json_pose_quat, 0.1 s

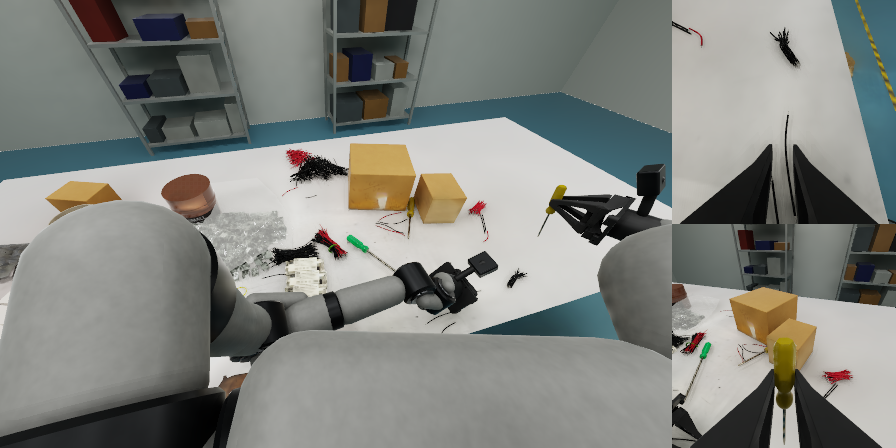R 450 -409 244, 79 58 -18, 59 -81 -1, 17. L 360 -271 26, 25 -77 -59, -95 -31 0, 18. Base. Camera 61 58 573, 69 1 -73, 2 -100 1
{"right": {"position": [0.450, -0.409, 0.244], "rotation": [0.202, -0.730, -0.235, -0.609], "gripper": 0.017}, "left": {"position": [0.360, -0.271, 0.026], "rotation": [0.264, 0.721, -0.525, 0.367], "gripper": 0.018}, "base": [0.000, 0.000, 0.000]}

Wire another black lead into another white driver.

{"right": {"rotation": [0.202, -0.730, -0.234, -0.610], "gripper": 0.000}, "left": {"position": [0.361, -0.273, 0.024], "rotation": [0.264, 0.721, -0.524, 0.369]}}
